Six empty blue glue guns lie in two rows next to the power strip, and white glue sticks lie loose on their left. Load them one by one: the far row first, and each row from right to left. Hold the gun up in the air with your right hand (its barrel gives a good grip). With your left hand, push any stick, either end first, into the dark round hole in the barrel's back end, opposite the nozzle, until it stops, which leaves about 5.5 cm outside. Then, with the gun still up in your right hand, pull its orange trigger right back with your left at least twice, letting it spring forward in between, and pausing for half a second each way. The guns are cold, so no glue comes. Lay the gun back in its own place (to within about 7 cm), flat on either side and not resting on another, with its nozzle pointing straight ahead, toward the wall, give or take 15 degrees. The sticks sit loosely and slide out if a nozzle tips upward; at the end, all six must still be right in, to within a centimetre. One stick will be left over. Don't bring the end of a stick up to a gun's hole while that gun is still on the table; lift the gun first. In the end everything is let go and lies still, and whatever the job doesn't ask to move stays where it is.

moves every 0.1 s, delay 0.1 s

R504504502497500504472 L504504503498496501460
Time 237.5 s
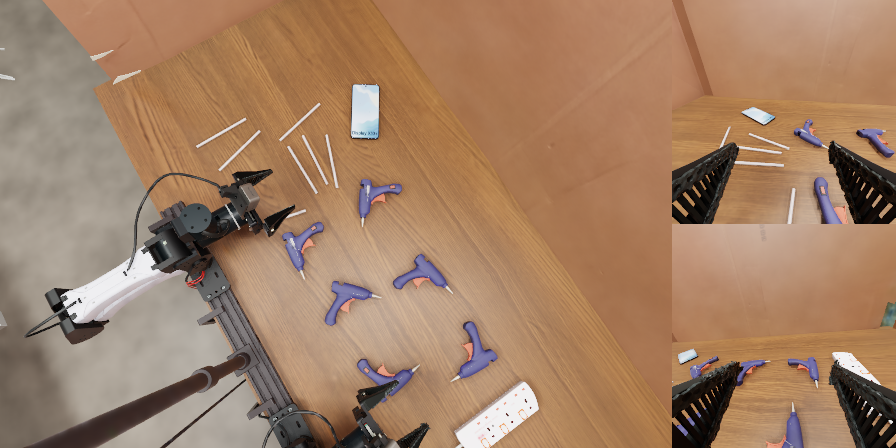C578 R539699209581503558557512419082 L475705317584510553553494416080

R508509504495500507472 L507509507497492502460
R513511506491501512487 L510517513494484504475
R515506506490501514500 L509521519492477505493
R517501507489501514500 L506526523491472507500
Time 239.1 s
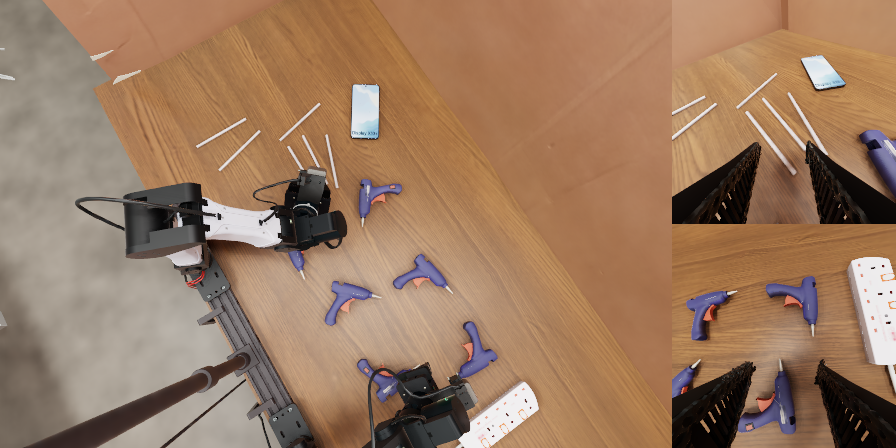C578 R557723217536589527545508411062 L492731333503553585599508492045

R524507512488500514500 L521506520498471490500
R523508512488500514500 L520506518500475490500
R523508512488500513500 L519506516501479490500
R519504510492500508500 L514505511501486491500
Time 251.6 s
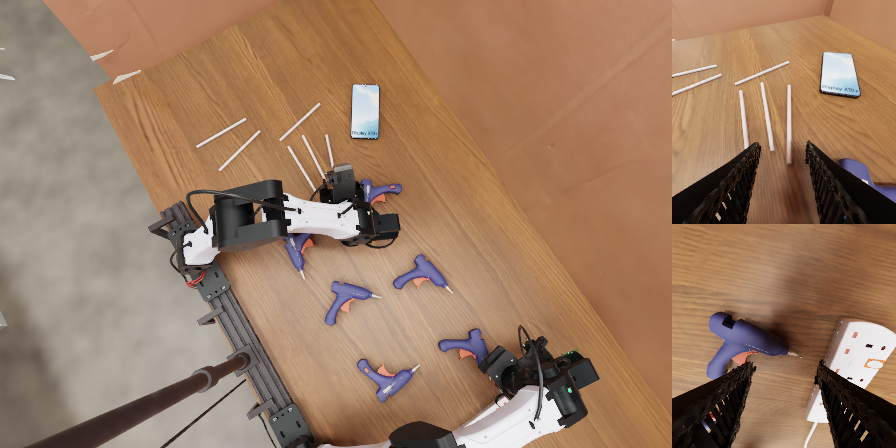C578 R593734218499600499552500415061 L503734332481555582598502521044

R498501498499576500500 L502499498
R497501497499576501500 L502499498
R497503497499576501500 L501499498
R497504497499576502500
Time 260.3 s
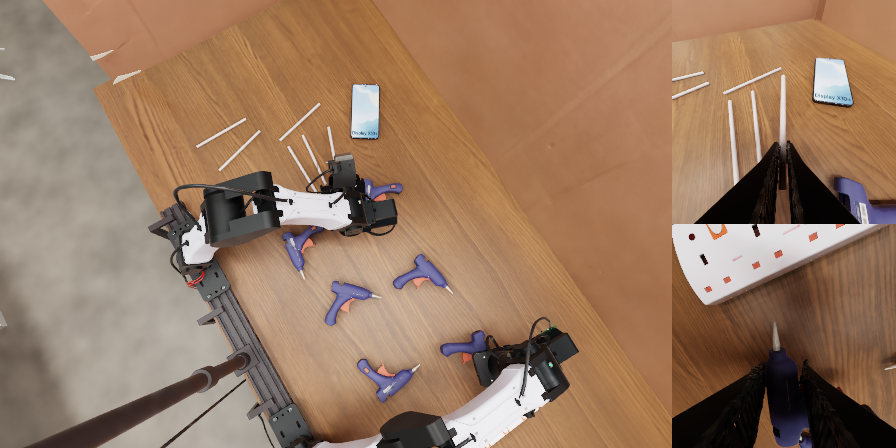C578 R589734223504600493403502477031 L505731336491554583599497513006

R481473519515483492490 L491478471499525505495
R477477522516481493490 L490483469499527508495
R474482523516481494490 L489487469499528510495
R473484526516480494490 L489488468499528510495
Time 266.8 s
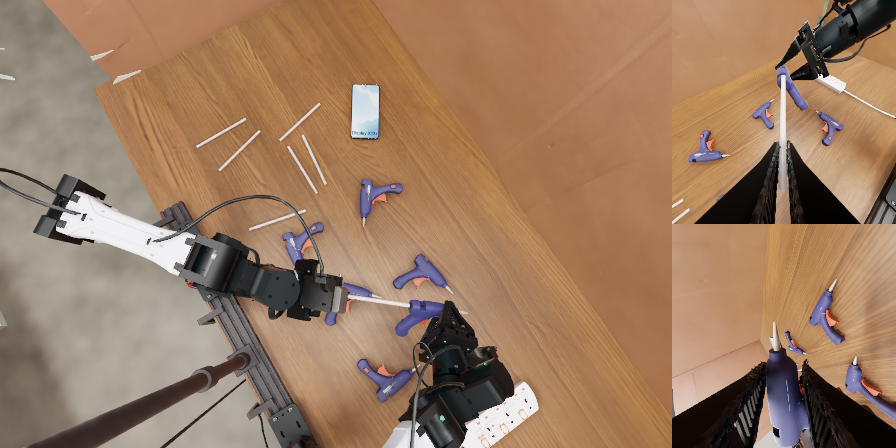C578 R557699253513559580465578448031 L509685259582555487485500401006

L500501502
L500501502
hold
hold
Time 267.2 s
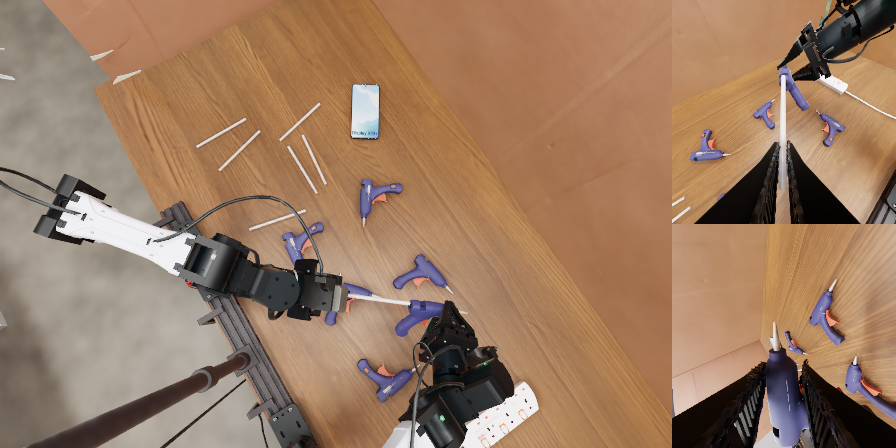C578 R557699253513559580465578448031 L509685260583555489487500401006

hold
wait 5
L500502498
L501502497
L501502498
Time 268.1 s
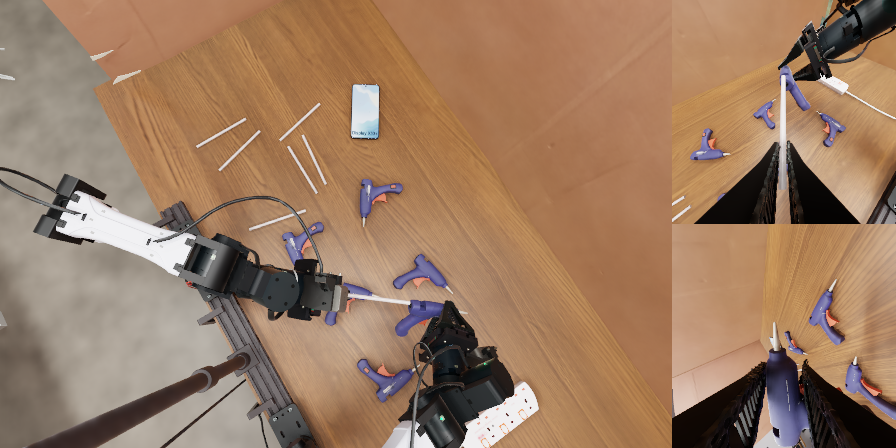C578 R557699253513559580465578448031 L509685259583555489486500401006

hold
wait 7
L501503500500501502495
L501506500501501502495
L502508499501501503495
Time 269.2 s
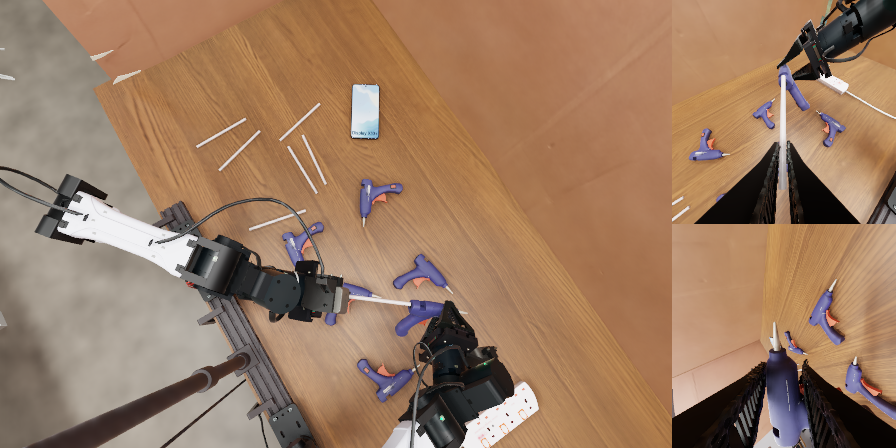C578 R557699253513559580465578448031 L509686259582556489487500401006

L502509498501501503495
L503511499501501504495
L503511499501500504495
L502510499501501504495
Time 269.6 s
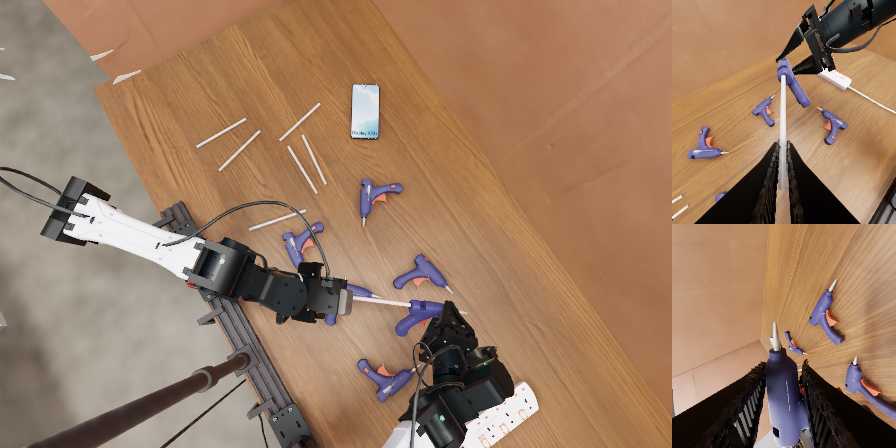C578 R557699253513559580465578448031 L510689259580559490487501401006

L502509499501501503495
L501508499501501503495
R498498500 L500507499
R498497501 L503498500501501508495
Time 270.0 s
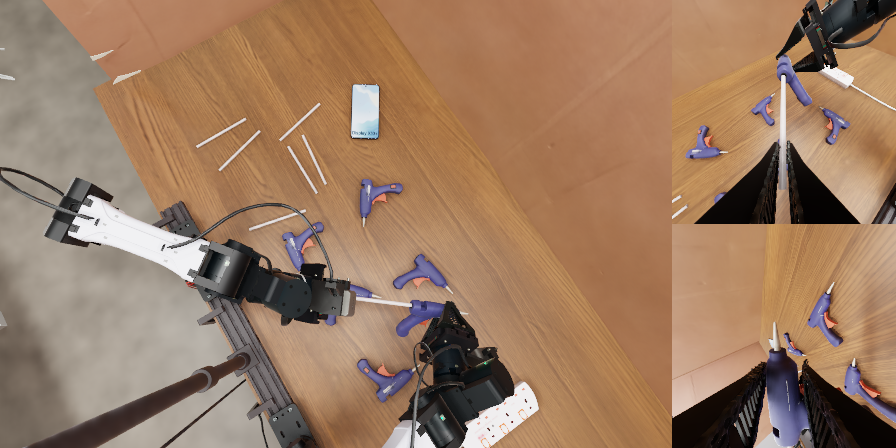C578 R558700253514560579465577447031 L511689258579560491487502401006

R498497501 L506489500502501514495
R498497501 L508484498502501516495
R498497501 L510483498500501514495
R498498501 L509489498499501508495
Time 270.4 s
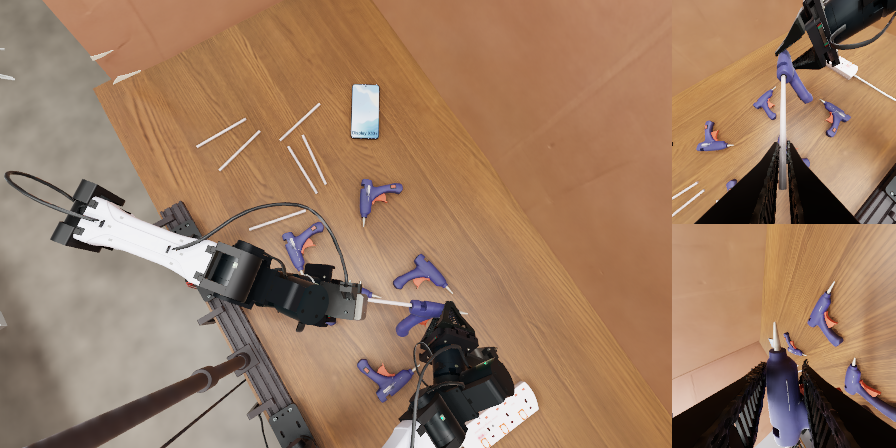C578 R557699253513559579465578447031 L513685258569572494486505401006

L507494499498501504495
L502498500498501502495
L501497500
L500498500
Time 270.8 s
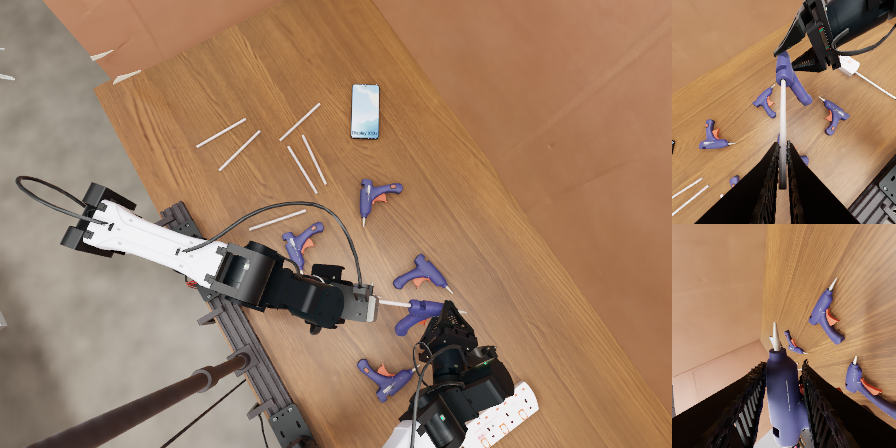C578 R557699253512559580465578448031 L515684258567574493486504401006

L500498500
L500498500
L500498500
hold
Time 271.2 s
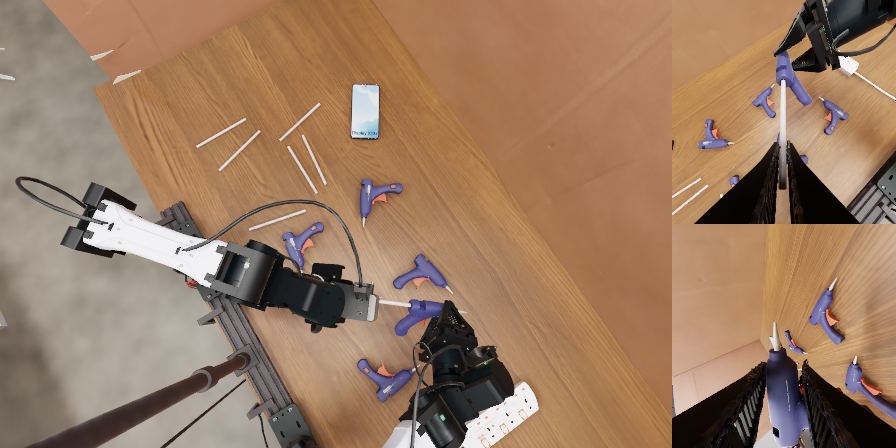C578 R557699253512559580465578448031 L515684258567574493486503401006

hold
hold
hold
L502500502499500500508
L504501504
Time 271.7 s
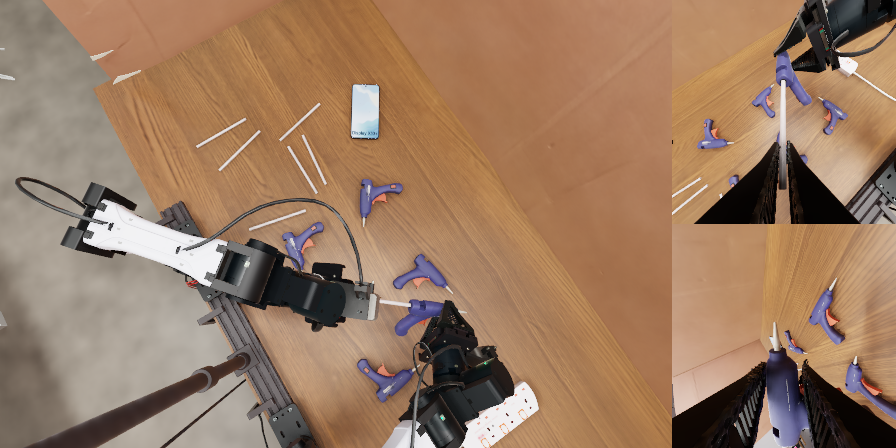C578 R557699253512559580465578448031 L515684258566574492486502401006

L505502504
L507502502
L511503501
L514504501
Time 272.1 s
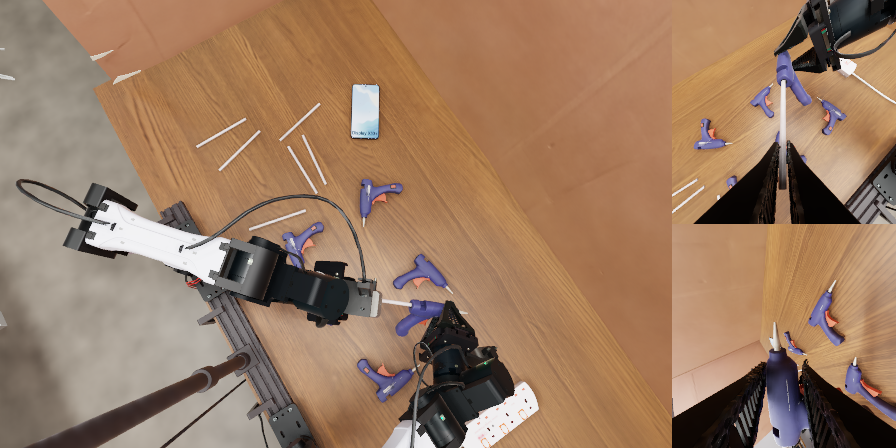C578 R557699253513559579465578448031 L516684258566575490486500401006

L519505500
L522505500
L526506499
L526506499
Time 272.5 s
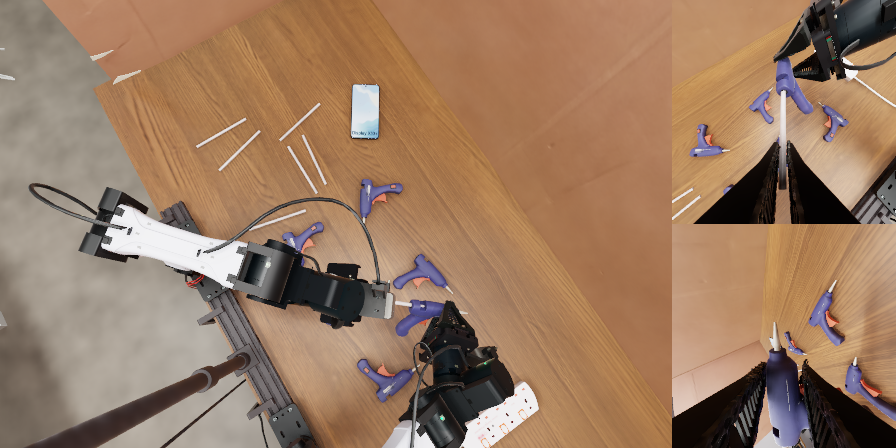C578 R557699253513559580465578448031 L523686257566575490486500401006

L521505500
L518504500
L515503500
R497499501 L516504500
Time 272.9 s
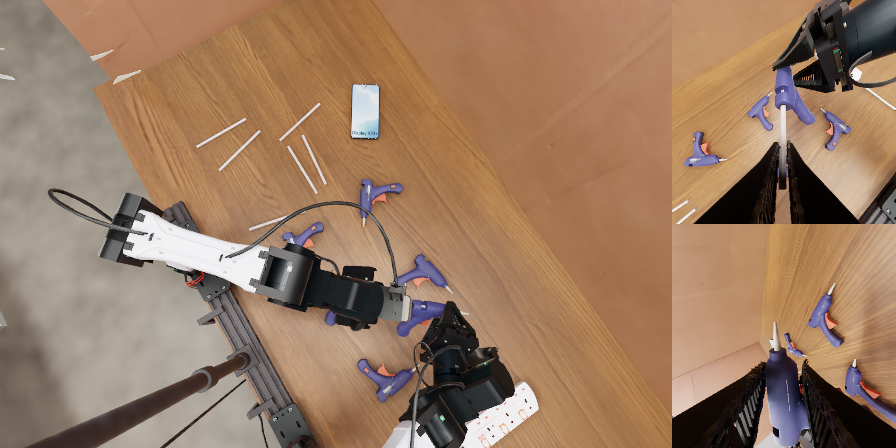C578 R558699253514560579466578448031 L529688256566575490486500401006

R498500501 L513503500
R498500500 L508502500
L508502500
L509503501
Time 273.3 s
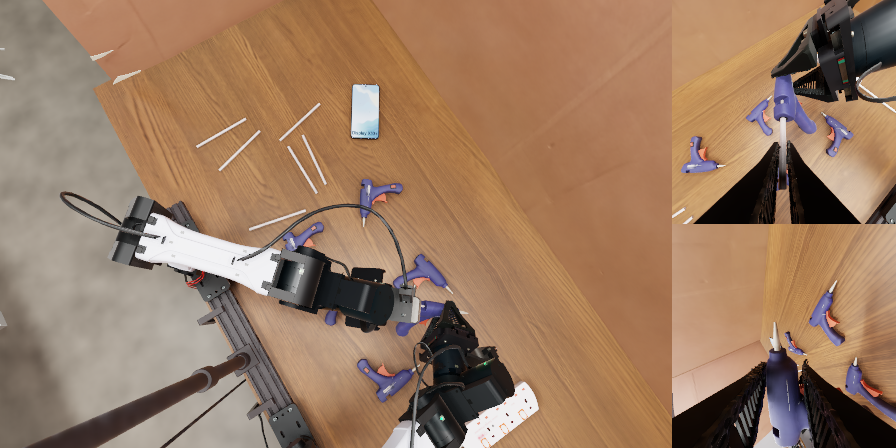C578 R557699253513559580466578448031 L532688256566575490486500401006

L511504501
L510504501
L507502501
L504501501
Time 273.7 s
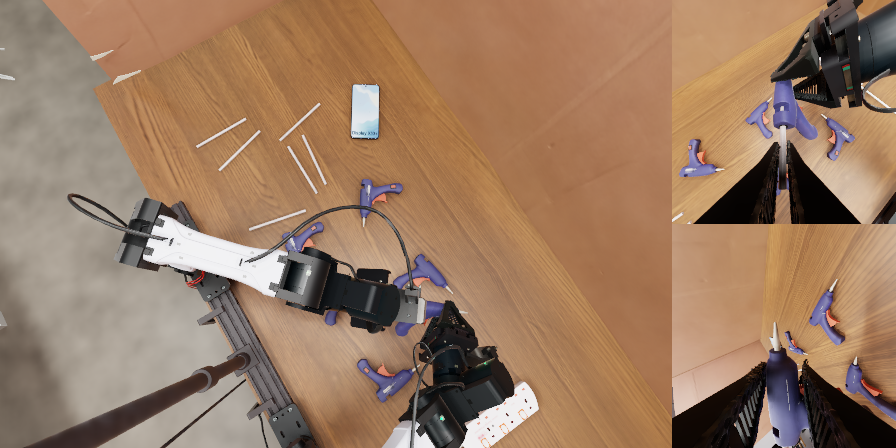C578 R557699253513559580466578448031 L534689256566575491486500401006

L504501502
L504501502
L504501502
L504501502
L503501502
L503501502
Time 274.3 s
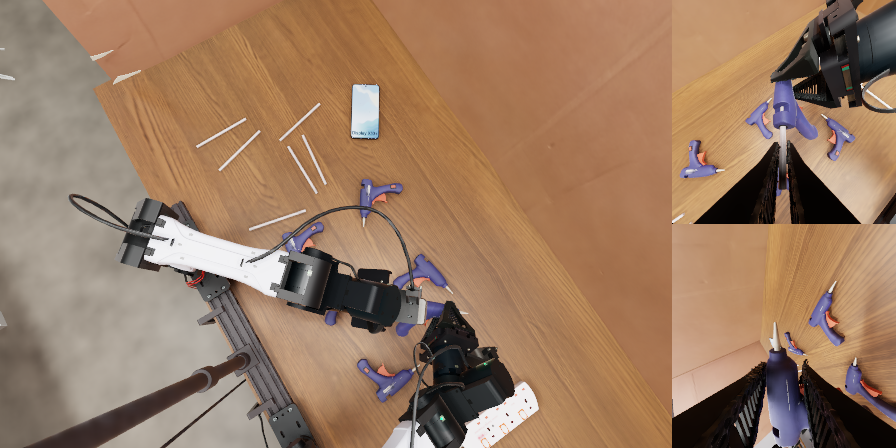C578 R558699253514559579465578448031 L534689256566575490485500401006

L502501502
R498500501 L502501501
R498500502
R498500502
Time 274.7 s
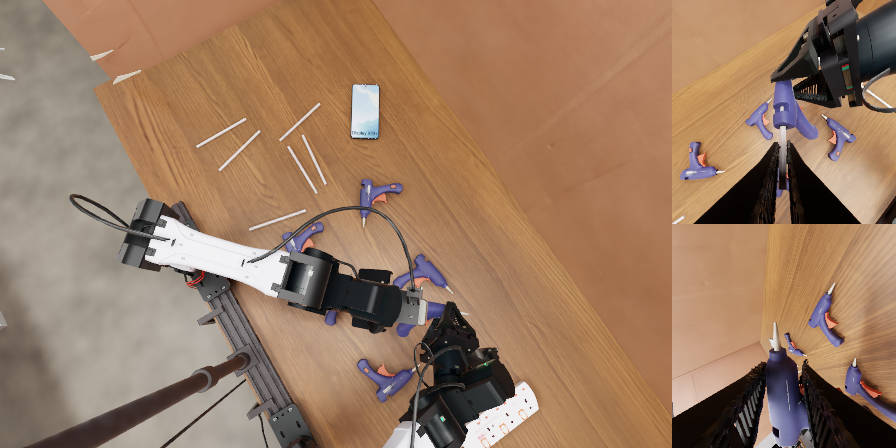C578 R558699253514560579465578448031 L535689255566575490485501401006

R498499502
R497499502 L500500501501500499531
R497499502 L500500501501500499531
R500500501 L496502502501500501515
R504501498 L496503501
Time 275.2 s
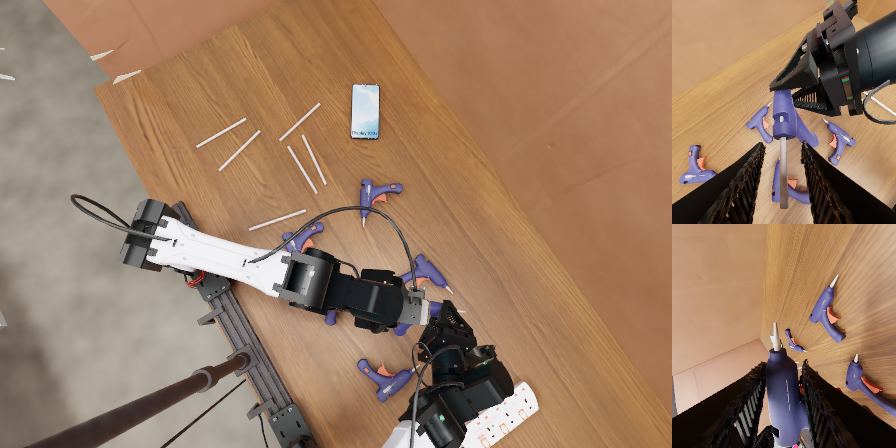C578 R556699254510558581465578448031 L536689255567573490485501401036

R505501498498502498490 L496503501
R505501498498502498490 L496503501
R505501498498502498490 L492492501500500502520
R505501498 L489480501499501501520
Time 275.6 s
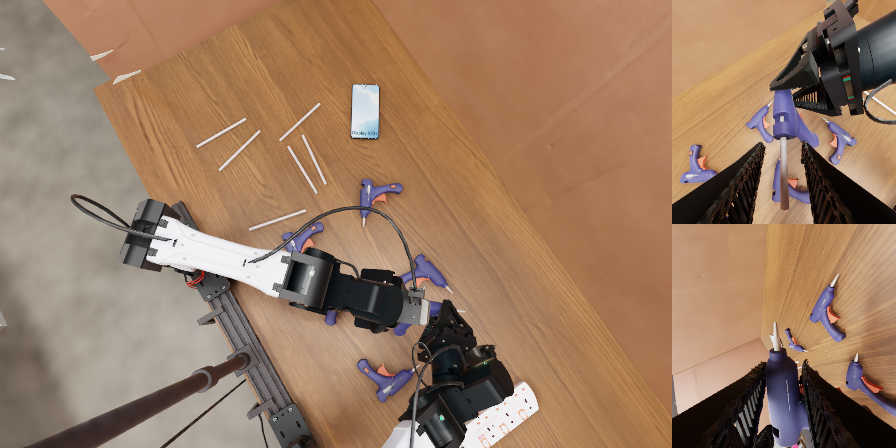C578 R556699254511559580465578448031 L535690256565575491485501401046

R502500499499501499490 L492471504493505497510
R500500501500499500490 L497464507486510493500
R492498506503493500490 L492472512481513492500
R486497510505488501490 L486482509478515491500
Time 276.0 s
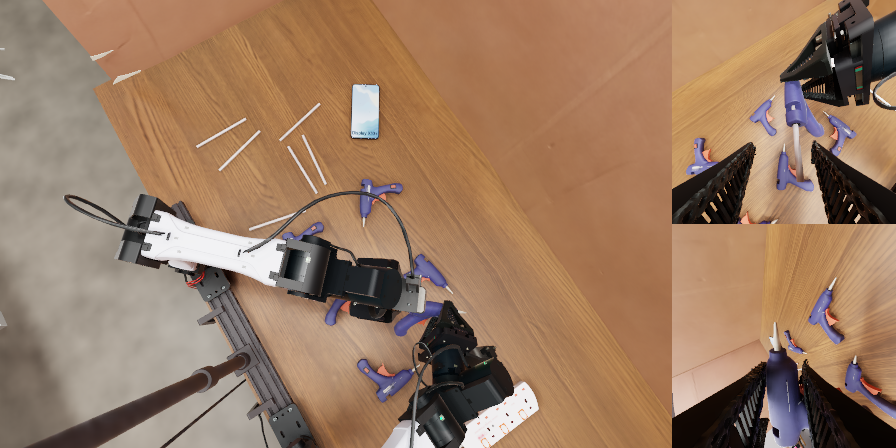C578 R556699253512559580466578447031 L534685262566573485483495402056

R479496514507483501490 L477496506476517493500
R476497517508479502490 L474504504476518494500
R475497519508478502490 L472505502475519493527
R476497520509477503490 L470504500475519492527
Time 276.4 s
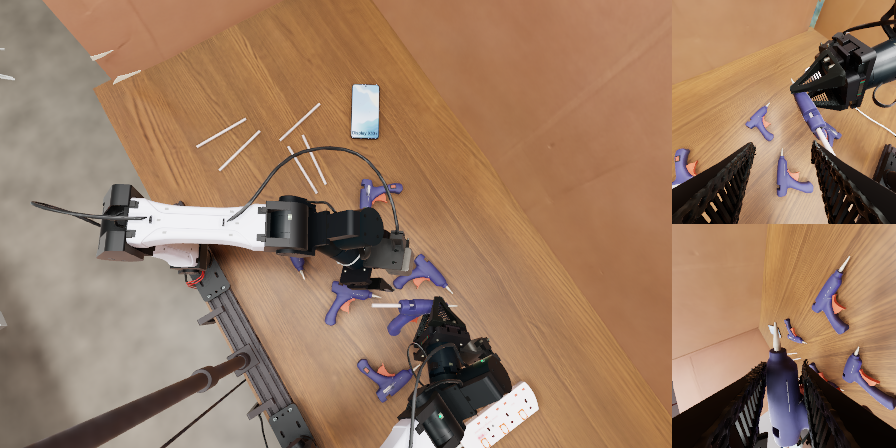C578 R550699256498555583472580446031 L530687271570562464474475407070

R478492522510477501490 L471506492476520490512
R479490522511477501490 L472509485476520489500
R478490521512477501490 L473512476477520489500
R480491520512479501490 L475511473478519491500
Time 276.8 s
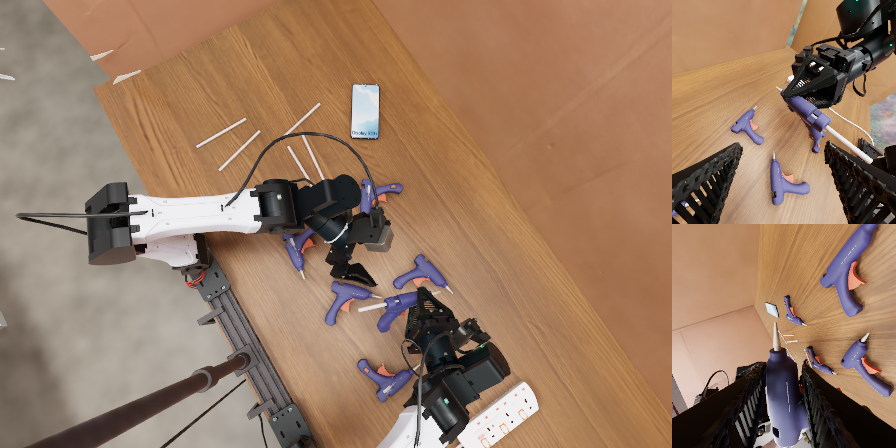C578 R543699261479550584481582446031 L525692273571543445459462417082

R485491516510483500490 L478505475482515495500
R488491514509485500490 L481505478483513497500
R490492513509487501490 L484506482485512497500
R491494513509488501490 L485511484486511499500
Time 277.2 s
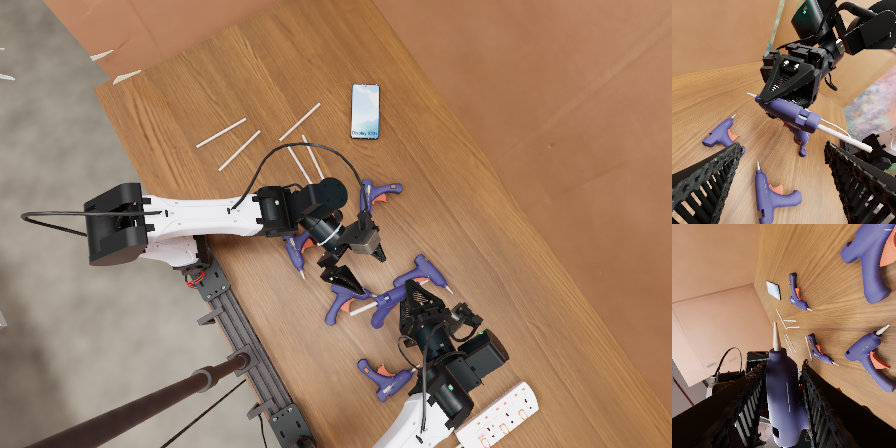C578 R538697264467545583488585449031 L522693268569526432445458428082

R491495512508489502490 L486514486487510502500
R492495511507490502490 L488514487488509502500
R493494511506490501490 L489513489490508502500
R494495510506491501490 L489514489490508503500
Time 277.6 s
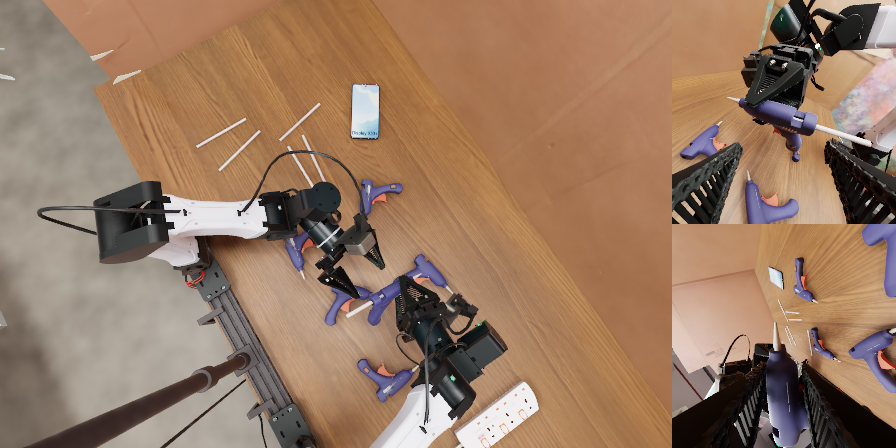C578 R534697266459542581491587451031 L521696266566516426438455435082

R496495510507492501490 L490513490491507503500
R498496508506494501490 L490510492493506504500
R500497507505496502490 L490509493495505505500
R501496506504497502490 L491505494496505504500
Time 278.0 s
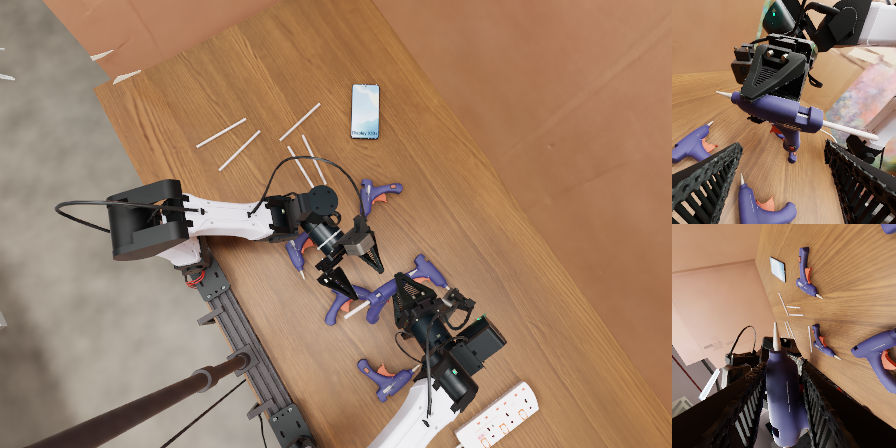C578 R533696267457540581494588453031 L521698265564513424437452439082

R501497506504497502490 L492504494497504503500
R501497506503497502490 L493504495497504502500
R500498505503498502490 L493504495498504502500
R500498503 L494504496498503502500
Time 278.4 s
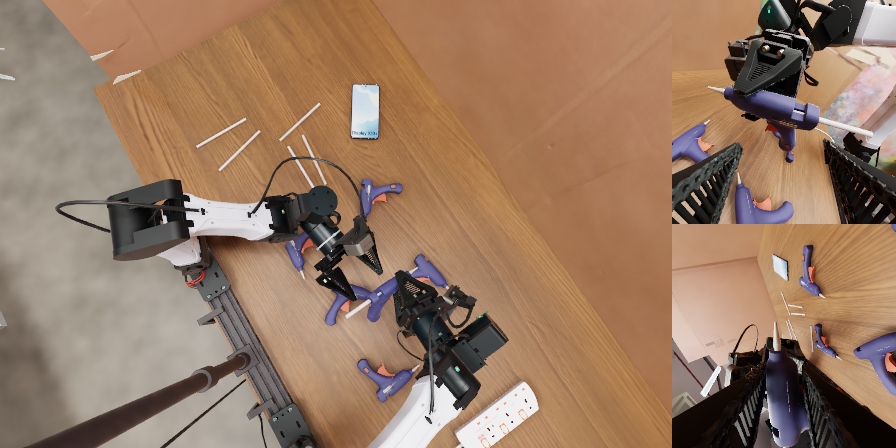C578 R534696268455538581493589454031 L520698264563512423436451441082

R500499501 L496503497
L497502498
hold
hold
